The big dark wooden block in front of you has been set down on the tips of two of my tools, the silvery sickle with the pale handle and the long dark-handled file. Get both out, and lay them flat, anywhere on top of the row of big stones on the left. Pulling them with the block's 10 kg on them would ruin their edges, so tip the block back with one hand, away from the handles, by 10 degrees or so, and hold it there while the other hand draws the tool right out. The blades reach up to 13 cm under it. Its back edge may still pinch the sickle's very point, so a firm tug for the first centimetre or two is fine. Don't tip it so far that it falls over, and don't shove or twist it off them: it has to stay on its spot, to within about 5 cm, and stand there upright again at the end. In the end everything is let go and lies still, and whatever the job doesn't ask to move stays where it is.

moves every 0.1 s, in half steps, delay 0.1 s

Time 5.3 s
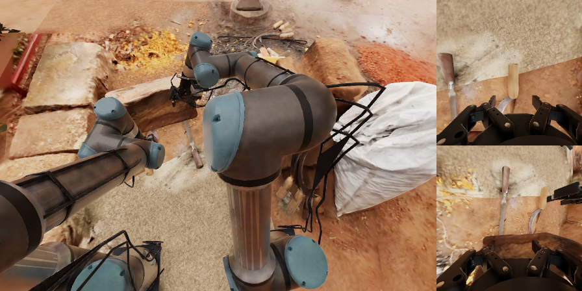C563 R464673389469594486414466462088 L426691335500600501406500466088

L501516493
L500508496
L501504497
hold
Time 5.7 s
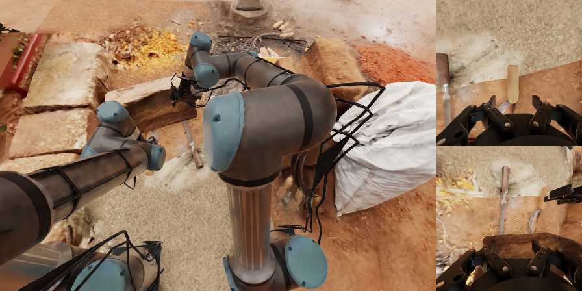C563 R464673389469594486414466462088 L426692334500600500406500465088

hold
hold
R497498506500500500460 L500504500500500500478
R495498512500498500460 L500508500500500500478
R492496518500498500460 L500510500500502500478
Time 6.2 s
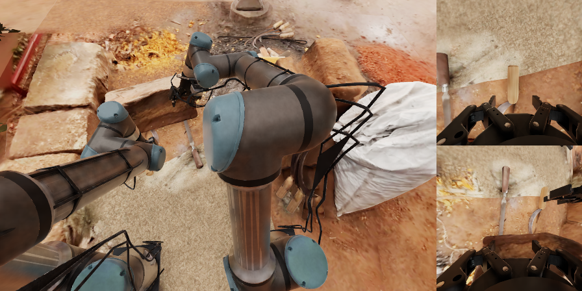C563 R463672389469594486414466462088 L426693334500600500406500465088

R490496524 L500512500
R488496525500498500460 L498514501500502500488
R487496526500498500460 L498514501
R487496526500498500460 L498514501
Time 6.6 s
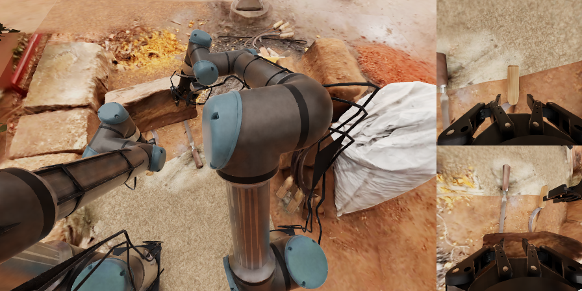C563 R463672392469594486414466461048 L426694334500600500406500465066

R487496526500498500460 L498514501
R489494522500498500464 L498514501
R490492519500500500478 L498514501
R491490516500500500491 L497514499
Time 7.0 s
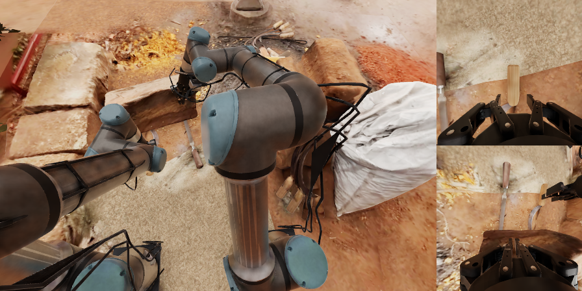C563 R461671395469594485415466461008 L426696334500600500406500465066

R493488516500500500493 L497514499
R492488514 L497516499
R492488514 L497516499
R492488514 L497516499
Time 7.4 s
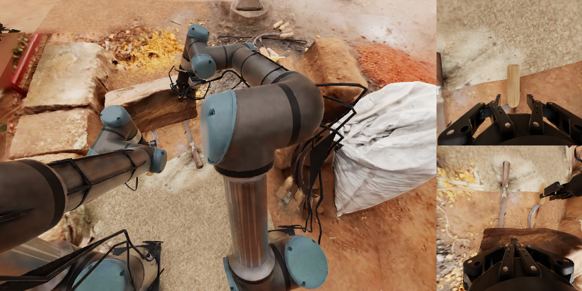C563 R461670397469594486415466461001 L426698334500600500406500465066

R493488513 L498514501
R492486514 L498514501
R492486514 L498514501
R490484519 L497514499
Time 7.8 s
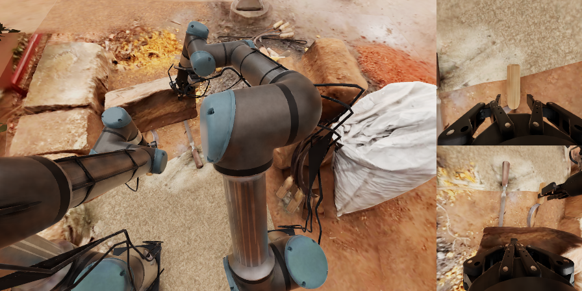C563 R460669397469594485415465461001 L426700334500600500406500465066

R489480522 L497514499
R490484519 L497510499
R490484519 L497510499
R491484521 L498508501
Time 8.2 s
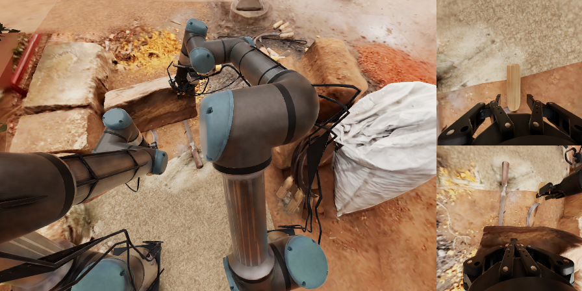C563 R459667399469594484415465461001 L426701334500600500406500465066

R491484521 L498508501
R491486521 L498508501
R490486519 L498506501
R492488518 L498506501
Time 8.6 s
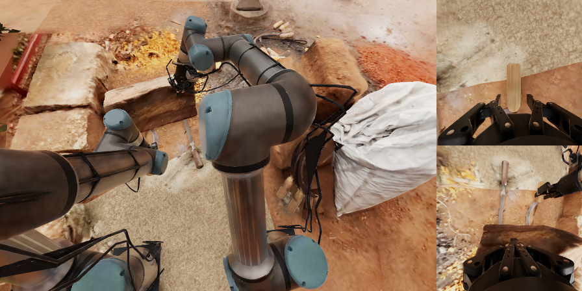C563 R458666401469594485415465461001 L426702334500600500406500465066

R494488517 L497504499
R493490516 L497504499
R494490515 L497504499
R494492515 L499504498
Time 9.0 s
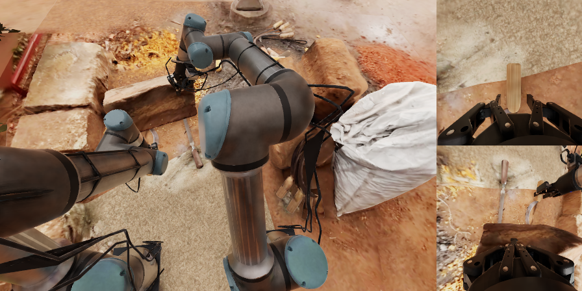C563 R458665402469594485415465461001 L426703334500600500406500465066

R495492512 L500504500
R495492512
R495492512 L498502501
R495492512 L498502501
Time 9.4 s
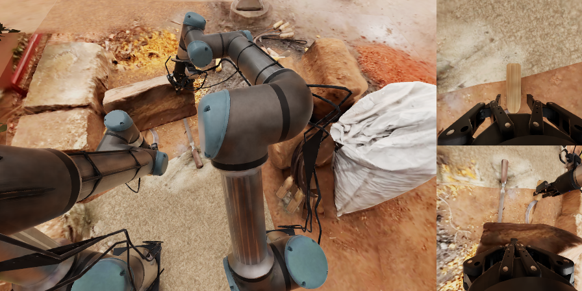C563 R457665403469594485415465461001 L425704334500600500406500465066

R495494512 L498502501
R495494512 L498504501
R495494512
R495494512
